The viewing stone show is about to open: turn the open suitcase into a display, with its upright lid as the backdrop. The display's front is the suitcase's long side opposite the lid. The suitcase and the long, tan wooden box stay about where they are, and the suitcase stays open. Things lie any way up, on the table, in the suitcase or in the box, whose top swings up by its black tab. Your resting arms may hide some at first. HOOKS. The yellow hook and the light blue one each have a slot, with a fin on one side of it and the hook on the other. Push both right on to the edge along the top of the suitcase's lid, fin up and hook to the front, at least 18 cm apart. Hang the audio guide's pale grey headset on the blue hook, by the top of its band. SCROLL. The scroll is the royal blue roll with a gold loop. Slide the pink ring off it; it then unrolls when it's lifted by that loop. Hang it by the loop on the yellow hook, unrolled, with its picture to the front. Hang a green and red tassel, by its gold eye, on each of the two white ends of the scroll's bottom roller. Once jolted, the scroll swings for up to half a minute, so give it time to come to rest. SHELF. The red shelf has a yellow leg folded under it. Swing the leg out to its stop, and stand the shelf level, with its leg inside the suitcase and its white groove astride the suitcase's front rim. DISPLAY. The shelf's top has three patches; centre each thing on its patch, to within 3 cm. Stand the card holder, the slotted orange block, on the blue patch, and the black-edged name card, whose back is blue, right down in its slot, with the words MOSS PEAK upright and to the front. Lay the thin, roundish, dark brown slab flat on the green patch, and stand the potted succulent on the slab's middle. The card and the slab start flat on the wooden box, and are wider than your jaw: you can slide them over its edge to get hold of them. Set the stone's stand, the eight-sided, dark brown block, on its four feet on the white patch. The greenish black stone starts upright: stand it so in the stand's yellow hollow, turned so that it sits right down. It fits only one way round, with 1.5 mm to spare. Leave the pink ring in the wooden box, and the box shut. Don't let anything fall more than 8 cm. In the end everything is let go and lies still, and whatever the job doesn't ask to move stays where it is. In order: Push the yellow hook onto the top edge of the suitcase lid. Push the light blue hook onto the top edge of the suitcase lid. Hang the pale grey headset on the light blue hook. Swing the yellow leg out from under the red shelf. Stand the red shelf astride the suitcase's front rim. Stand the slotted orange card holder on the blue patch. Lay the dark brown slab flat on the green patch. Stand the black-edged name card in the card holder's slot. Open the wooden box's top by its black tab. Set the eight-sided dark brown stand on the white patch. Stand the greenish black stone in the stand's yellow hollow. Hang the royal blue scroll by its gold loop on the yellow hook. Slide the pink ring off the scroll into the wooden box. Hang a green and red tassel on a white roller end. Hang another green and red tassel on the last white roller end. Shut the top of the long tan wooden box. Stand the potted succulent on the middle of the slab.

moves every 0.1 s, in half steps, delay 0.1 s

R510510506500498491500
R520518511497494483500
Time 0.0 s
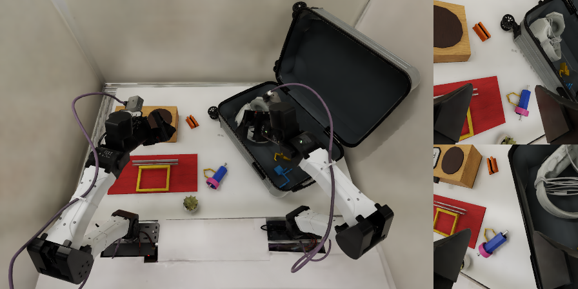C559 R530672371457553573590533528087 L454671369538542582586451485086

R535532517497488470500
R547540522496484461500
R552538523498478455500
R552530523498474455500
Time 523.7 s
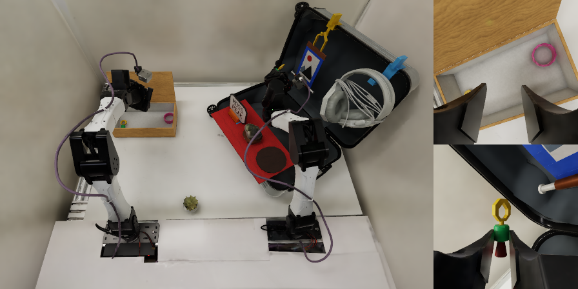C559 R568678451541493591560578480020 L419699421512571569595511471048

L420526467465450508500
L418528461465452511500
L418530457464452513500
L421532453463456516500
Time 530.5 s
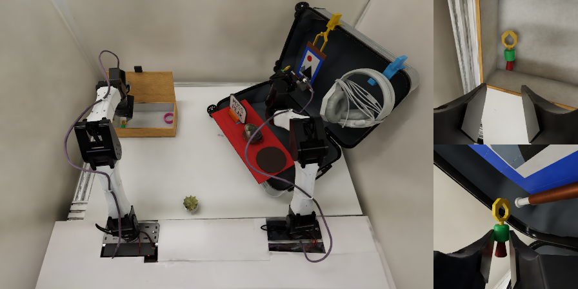C559 R575681454546493589558578476019 L394712409469590531595529512048

hold
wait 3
R503500498
R508500498501504502490
R513500495501508502490
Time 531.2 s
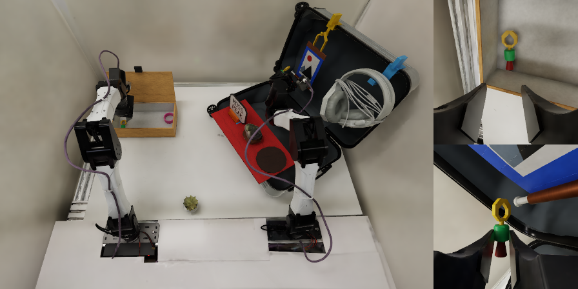C559 R575681454546494589558578476019 L394712409469590531595529512048

R517502493501512502490
R518502492501514502490
R520502491501514502490
R515502489501514502490
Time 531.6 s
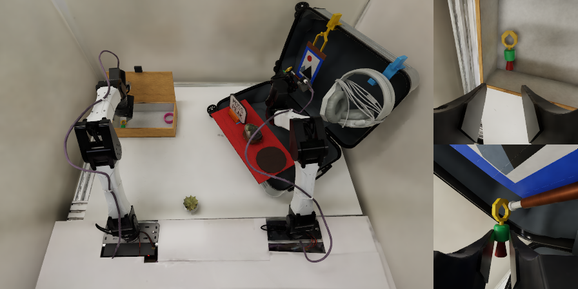C559 R578681453551494586556578472019 L394712409469590531595529512048

R510502490501512502490
R506504490498512501490
R502506492498510501490
R500508491498508501490
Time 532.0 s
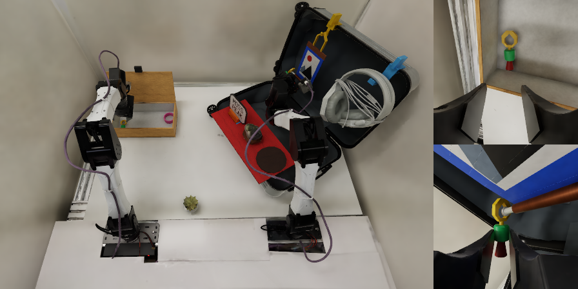C559 R581682451556494582554578469019 L394712409469590531595529512048

R500510491496508500490
R498512492496508500490
R495514491494506501490
R493514492494506501490
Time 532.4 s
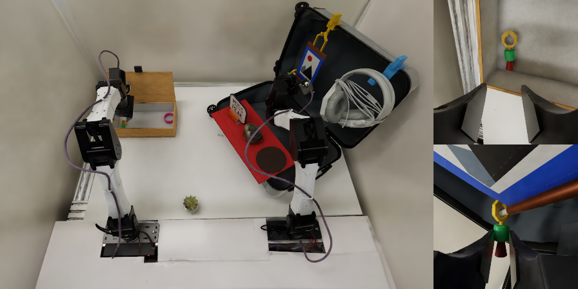C559 R583682450560495580552578466019 L394712409469590531595529512048

R489514493493506499490
R487510493496504500490
R484506495
R482504496
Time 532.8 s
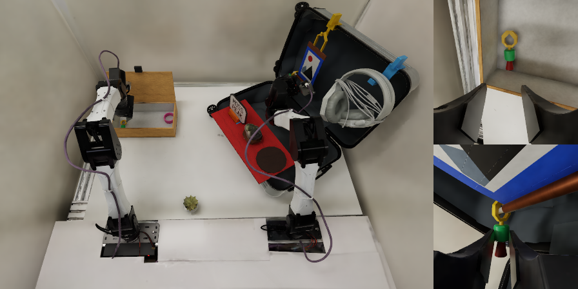C559 R584683450563497577551578462019 L394712409469590531595529512048

R482502496500500500490
R482502496
R482500496
R486498496503500501490
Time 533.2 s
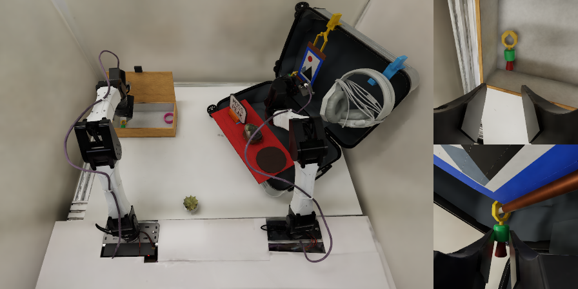C559 R583683449564497577550578462019 L394712409469590531595529512048

R489496497
R489496497
R489494497505500502490
R487494498
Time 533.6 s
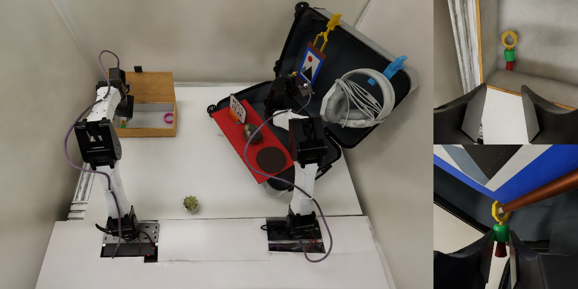C559 R583683449564497576550578461019 L394712409469590531595529512048

R487494498
R487494498
R487494498
R488494500
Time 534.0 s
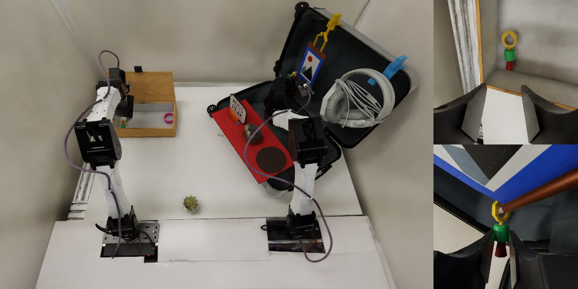C559 R583683449565496576549578462019 L394712409469590531595529512048

R493498499
hold
hold
R502506499
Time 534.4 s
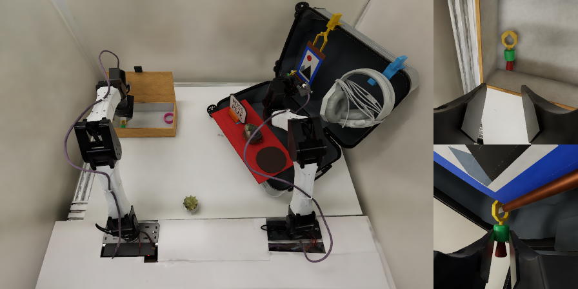C559 R581682449564495577549579464019 L394712409469590531595529512048

R502506499
R502508499
R502506499
R502508499
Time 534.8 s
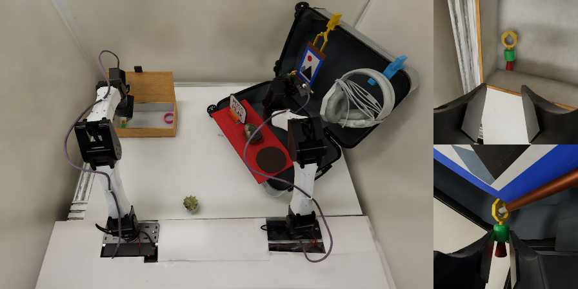C559 R581682449564495577549579464019 L394712409469590531595529512048

R502506499
R502506499
R502506499
R502506499
R502506499
R502506499
R502506499
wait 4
R500502500497500499490
R500504500
R500506500
R500506500495500498490
R500506500495500498525
R500506500496500500525
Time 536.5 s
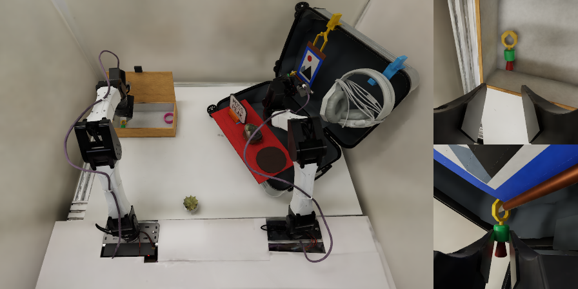C559 R581683449564495577550579463020 L394712409469590531595529512048

R500504500496500500523
hold
hold
R500496500
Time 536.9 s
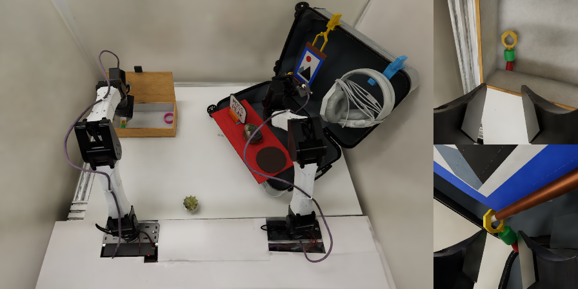C559 R581684449564497577550577461043 L394712409469590531595529512048

R500494500
R492492491
R486492483
R477494472
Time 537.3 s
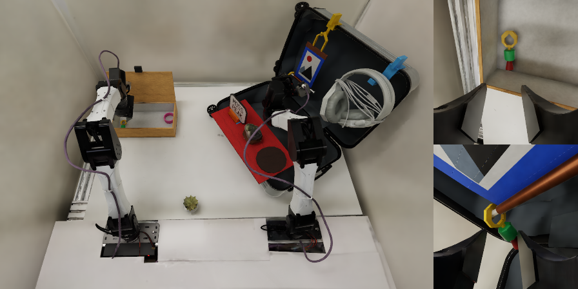C559 R582685448564498577550577460043 L394712409469590531595529512048

R469486465
R466470464510500501500
R475450473515500503500
R483436475518502504500
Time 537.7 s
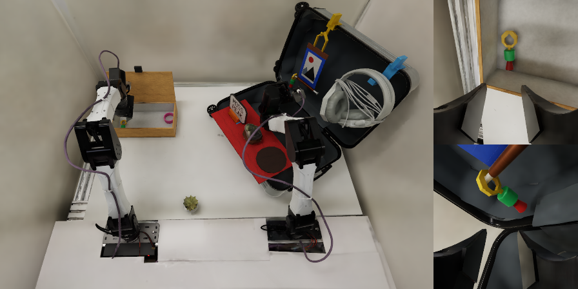C559 R577692444563502577551574456043 L394712409469590531595529512048

R489434476518502504500
R486440476517502502500
R482444476515502503500
R482448476515500503500
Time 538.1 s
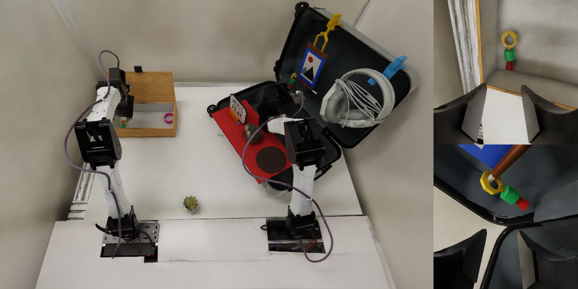C559 R576691442564501577550575457043 L394712409469590531595529512048

R483450475514500501500
R487448477514500501500
R488448484514500501500
R489452488513500502500
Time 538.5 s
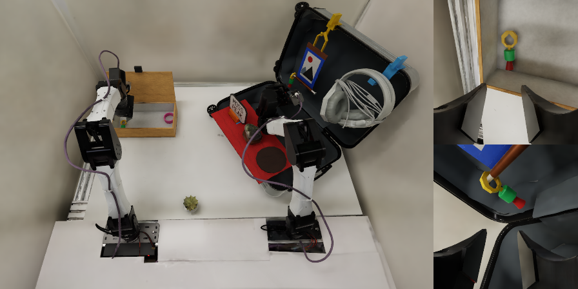C559 R575690440564500577550576458043 L394712409469590531595529512048

R489454488512500500500
R490454490510500501500
R490454490510500501500
R491458492510498501500
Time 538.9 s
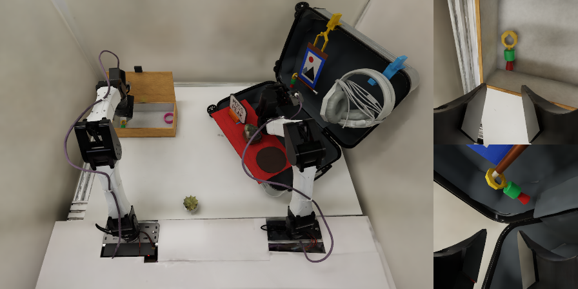C559 R574688440564499576550576459043 L394712409469590531595529512048

R494470494507500501500
R501488497
R504504500
R504510502
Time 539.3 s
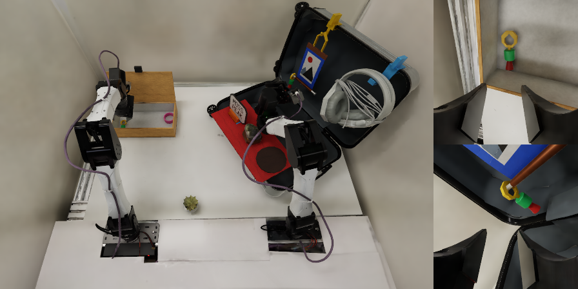C559 R573683439564496576549578463043 L394712409469590531595529512048

R504510502
R504510502
R504510502
R504510502
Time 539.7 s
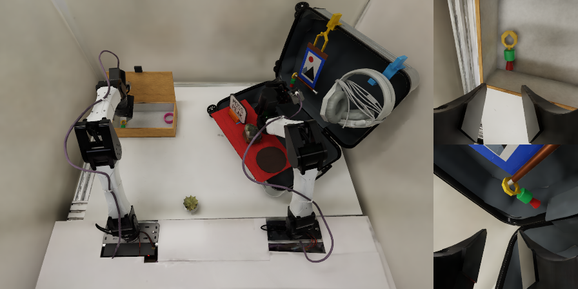C559 R573683439564496576549578462043 L394712409469590531595529512048

R504508502
R501510502
R499508503
R499508503
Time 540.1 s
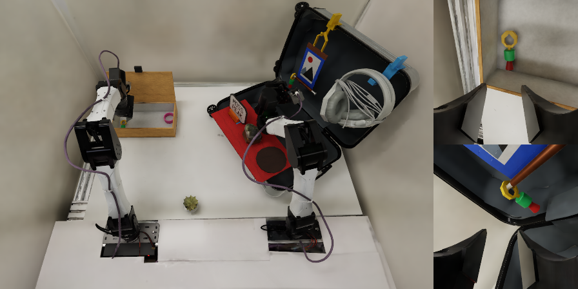C559 R573683439564496576549578462043 L394712409469590531595529512048

R499508503
R498508501
R498508501
R499508503
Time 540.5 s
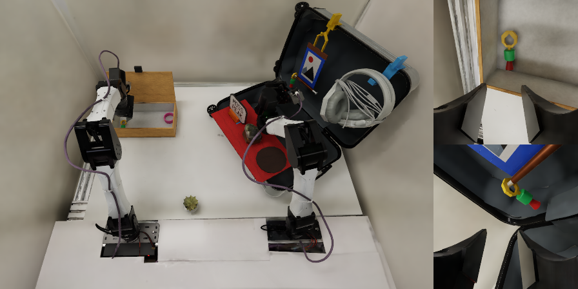C559 R573683439564496576549578462043 L394712409469590531595529512048

R501508502
R498506501
R498506501
R500506500
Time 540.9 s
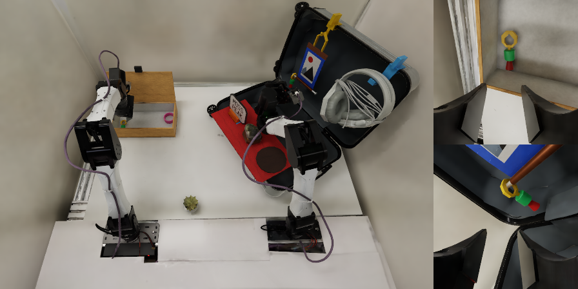C559 R573683439564497576550578462043 L394712409469590531595529512048

R501506502
hold
hold
hold
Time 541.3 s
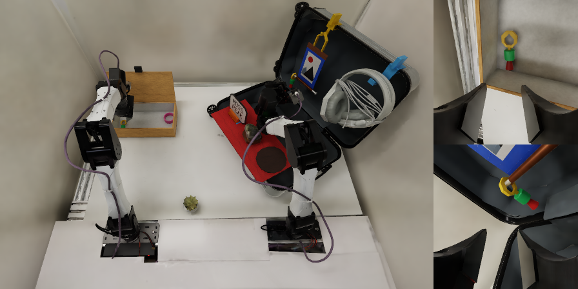C559 R573684439564497576550578461043 L394712409469590531595529512048

hold
hold
hold
hold
hold
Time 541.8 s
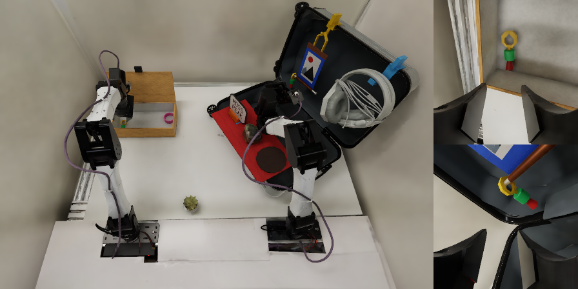C559 R573684439564497576550578461043 L394712409469590531595529512048

R500496500
hold
L498510504
L496520505503500501500
R500496500 L493532508504502500490
L492544509504502500490
L492540509505502502492
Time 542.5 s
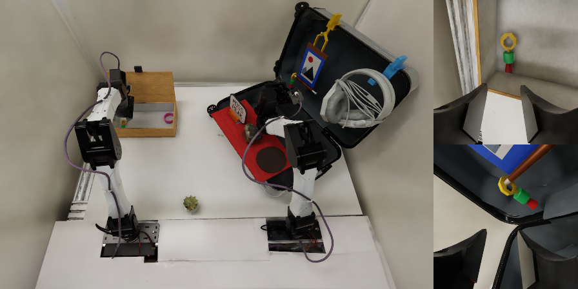C559 R573684439564497576550578461043 L394715409469590532595529511039

L490526510507500501500
L488522511507500501500
L487520510
L486522508
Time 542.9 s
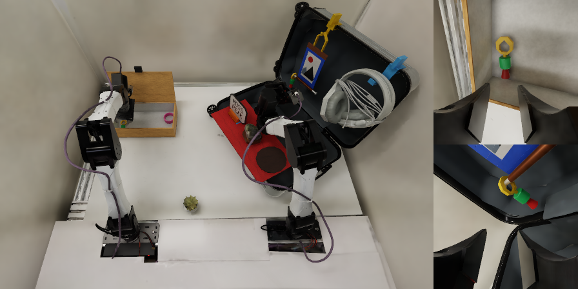C559 R573684439564497576550578461043 L394718411469589534595529511038

L487526505
L486528503503500501500
L485530502
L486528499
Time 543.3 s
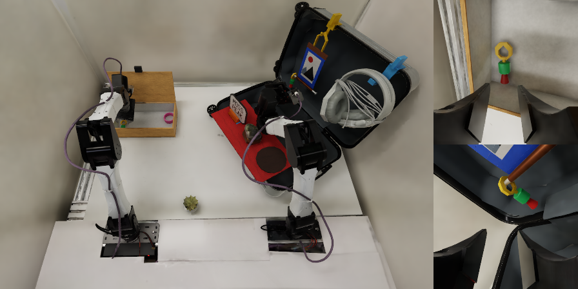C559 R573684439564497576550578461043 L394720412469588536595529511038

L486520499
L487516501
L487516498
L488518495
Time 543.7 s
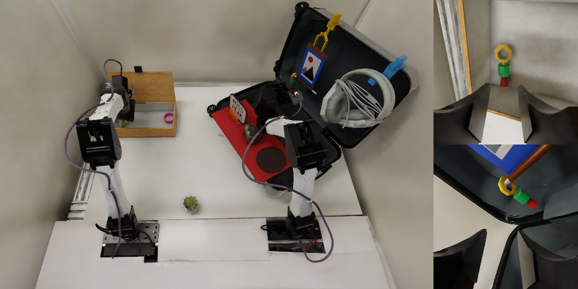C559 R573684439564497576550578461043 L393720412469588537595529511038

L488518495
L490516494
L494512497
L497504499
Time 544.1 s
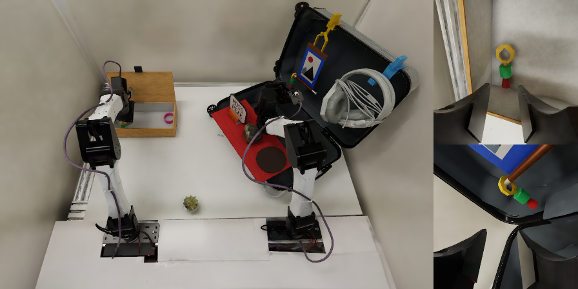C559 R573684439564497576550578461043 L392723411469588536595529512038

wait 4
L500502500
L499506503
L498512504
L498518504
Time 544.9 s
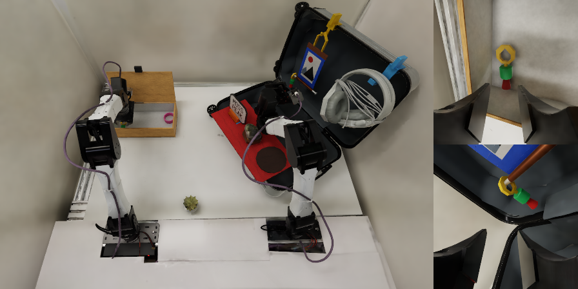C559 R573684439564497576550578461043 L392723412469588536595529512038

L497518502
L497518502
L495518503
L496514505
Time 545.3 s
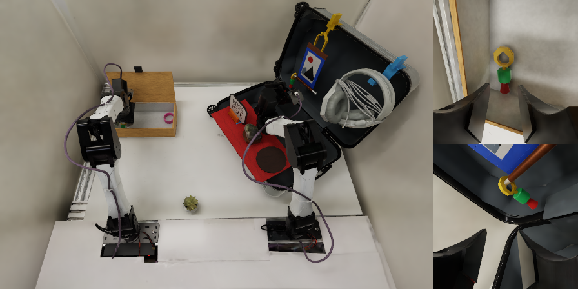C559 R573684439564497576550578461043 L391725412469588536595529511038

L495516503
L494518506
L495516503
L495516503
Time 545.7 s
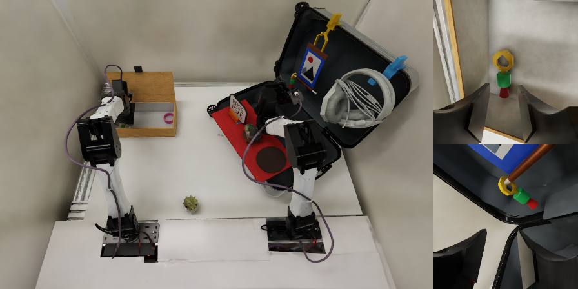C559 R573684439564497576550578461043 L391728413469588536595529511038

L495518503
L496514505
L498510504
L498506501
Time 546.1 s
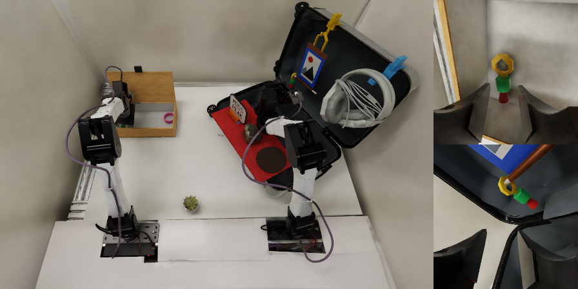C559 R573684439564497576550578461043 L390730413469588536595529511038

hold
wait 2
L500502500502500495500
L504504500501500490500
L509506500503500485500
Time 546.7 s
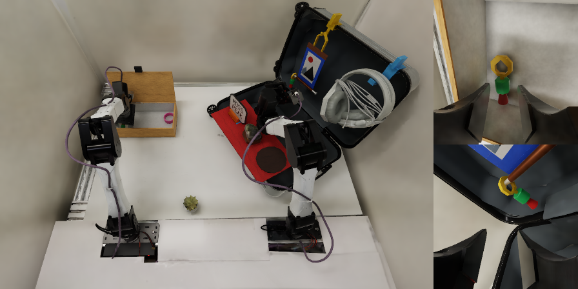C559 R573684439564497576550578461043 L390730413471588536596527511038

L514506501503500480500
L519506501502500476500
L523506501503500473500
L525506500504498470500
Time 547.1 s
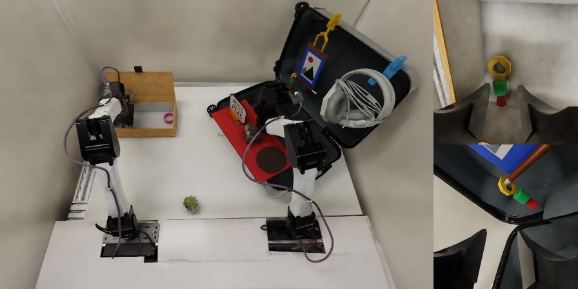C559 R573684439564497576550578461043 L391731414478590538598519511038

L528504500503498469500
L522504499501498477500
L520502498499498482500
L517500497499498489462
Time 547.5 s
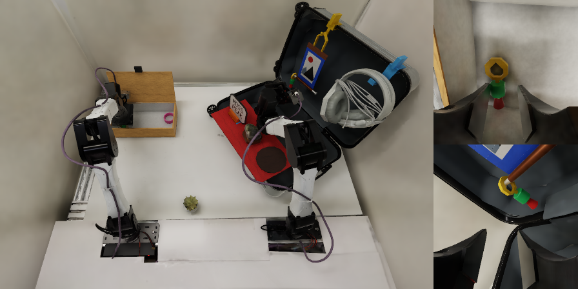C559 R573684439564497576550578461043 L393732414488591539599509511038

L512496498498498492462
L511494499499498494477
L508494498500498496481
L508494498500498496481
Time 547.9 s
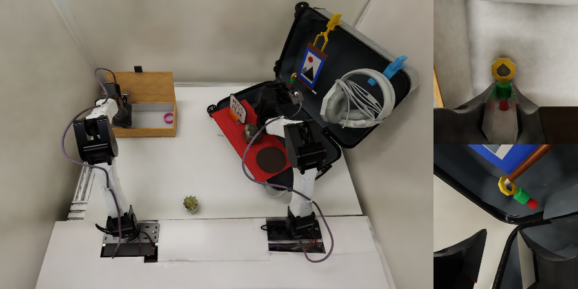C559 R573684439564497576550578461043 L394732414489591539599507511019

L506494499498498497481
L506494499
L503494501
L500496504
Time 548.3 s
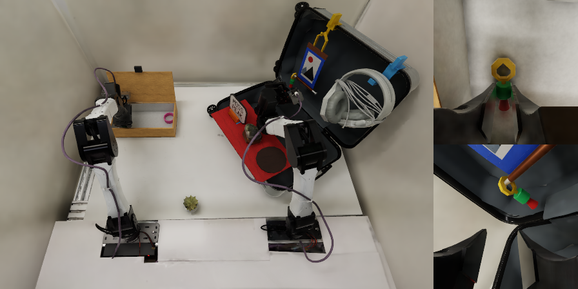C559 R573684439564497576550578461043 L395732413491592538599505512019

L498498505
L497498506
L498498505
L498498505
L498500505
L498500505
L498500505
L498500505
L498498505
L500498504
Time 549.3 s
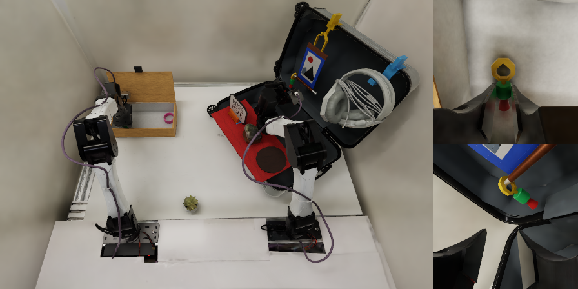C559 R573684439564497576550578461043 L395732413491592538599504512019

hold
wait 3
L499484498
L499466498
L498440497
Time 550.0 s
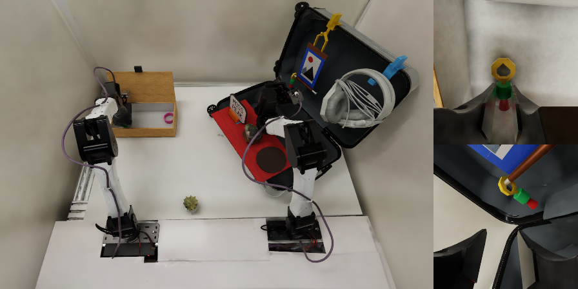C559 R573684439564497576550578461043 L394730415491591540599505512019

L501420490
L506408483
L513400479496502500490
L523398471
